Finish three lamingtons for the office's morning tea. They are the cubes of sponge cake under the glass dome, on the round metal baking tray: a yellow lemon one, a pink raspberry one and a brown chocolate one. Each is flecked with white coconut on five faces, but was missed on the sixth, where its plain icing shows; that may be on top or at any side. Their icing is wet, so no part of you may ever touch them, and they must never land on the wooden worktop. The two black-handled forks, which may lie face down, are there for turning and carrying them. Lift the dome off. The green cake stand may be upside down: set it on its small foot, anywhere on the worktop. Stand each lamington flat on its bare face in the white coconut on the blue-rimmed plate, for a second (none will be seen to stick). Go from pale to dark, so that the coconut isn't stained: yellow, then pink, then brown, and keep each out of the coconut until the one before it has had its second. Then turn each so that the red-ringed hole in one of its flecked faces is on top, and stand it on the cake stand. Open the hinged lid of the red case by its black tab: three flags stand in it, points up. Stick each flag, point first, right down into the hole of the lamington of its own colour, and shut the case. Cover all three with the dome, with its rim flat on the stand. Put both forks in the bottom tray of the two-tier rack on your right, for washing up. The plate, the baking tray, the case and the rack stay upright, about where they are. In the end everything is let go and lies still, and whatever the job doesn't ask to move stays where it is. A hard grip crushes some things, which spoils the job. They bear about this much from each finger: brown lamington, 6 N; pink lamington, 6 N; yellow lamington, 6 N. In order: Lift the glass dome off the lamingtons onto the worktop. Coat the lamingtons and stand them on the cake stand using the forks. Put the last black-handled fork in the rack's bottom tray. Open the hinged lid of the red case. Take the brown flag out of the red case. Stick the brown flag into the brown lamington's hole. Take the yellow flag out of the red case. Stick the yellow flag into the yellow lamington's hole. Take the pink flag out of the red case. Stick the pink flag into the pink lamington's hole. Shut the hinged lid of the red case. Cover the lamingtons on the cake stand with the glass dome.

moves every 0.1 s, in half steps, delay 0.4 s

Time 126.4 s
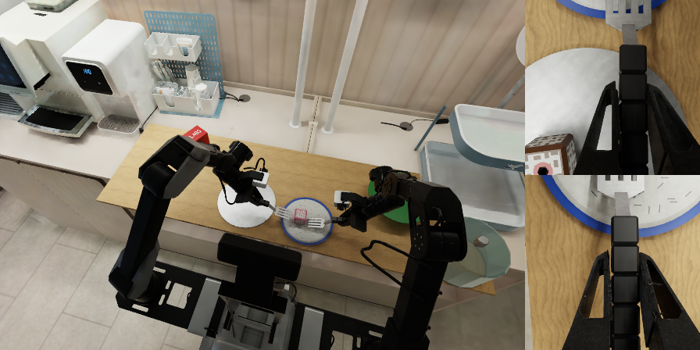C555 R562700347453588509522502597016 L500697362558580484475499403016

R494502502 L520490499
R494502502 L522488498
R494502500 L522486496
R496500499 L524488496
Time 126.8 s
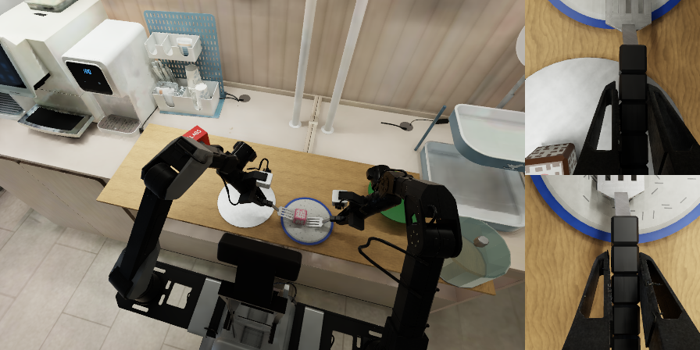C555 R561702348453588509521501598016 L503697362558580484476499403016

L524488496
L524492496
L523496494
L525496493
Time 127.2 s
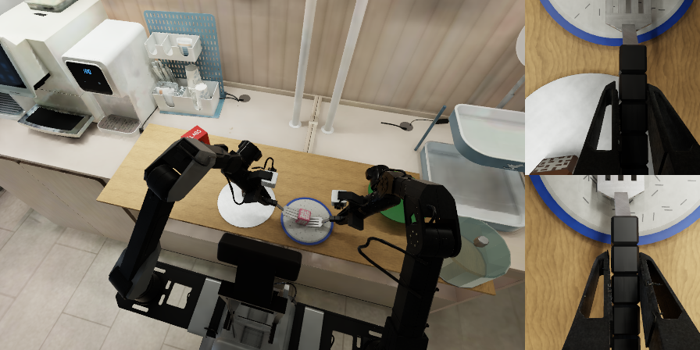C555 R561702349453588509521501598016 L507695361558580485476499403016

L526496495
L512494499
L499492502
L477494506
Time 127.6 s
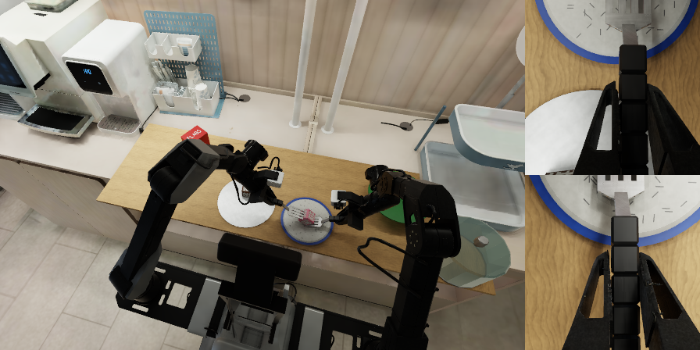C555 R560702349453588509520501598016 L511694360558580485476500403016

L465496509
R506500500 L464496512
R514498498 L469500508
R523498494 L480504503
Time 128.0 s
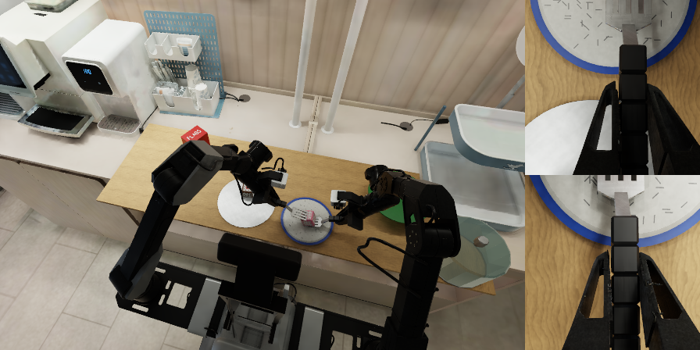C555 R560702348453588509520501598016 L513693359558580484475499403016

R531498494 L484506502
R536500495 L492506502
R538502494 L496506501
R535498493 L506508500
